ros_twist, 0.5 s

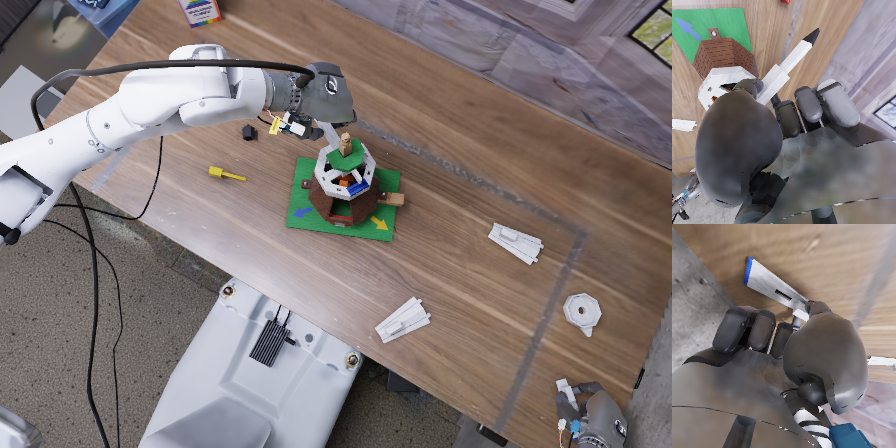R 424 -618 23, 12 12 -99, -65 76 1, 11, tips -32 -156 233, -32 -175 235, -13 -152 139, 9 -147 136, 26 -157 126. L 608 42 247, 11 12 -99, 87 -49 4, 13, tips -32 148 234, -33 169 234, -12 143 142, 9 141 144, 23 151 131. Camera 318 -134 956, 20 11 -97, 48 -88 0

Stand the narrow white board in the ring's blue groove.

right_twist: {linear: {x: 0.001, y: -0.001, z: 0.005}, angular: {x: 0.00, y: 0.00, z: 0.00}}
right_gripper: {position: 0.000}
right_thumb: {thumb_x: 0.000, thumb_y: 0.000, thumb_z: 0.000}
right_index: {index_x: 0.000, index_y: 0.000, index_z: 0.000}
right_middle: {middle_x: 0.000, middle_y: 0.000, middle_z: 0.000}
right_ring: {ring_x: 0.000, ring_y: 0.000, ring_z: 0.000}
right_little: {little_x: 0.000, little_y: 0.000, little_z: 0.000}
left_twist: {linear: {x: 0.000, y: 0.000, z: 0.000}, angular: {x: 0.00, y: 0.00, z: 0.00}}
left_gripper: {position: 0.000}
left_thumb: {thumb_x: 0.000, thumb_y: 0.000, thumb_z: 0.000}
left_index: {index_x: 0.000, index_y: 0.000, index_z: 0.000}
left_middle: {middle_x: 0.000, middle_y: 0.000, middle_z: 0.000}
left_ring: {ring_x: 0.000, ring_y: 0.000, ring_z: 0.000}
left_little: {little_x: 0.000, little_y: 0.000, little_z: 0.000}
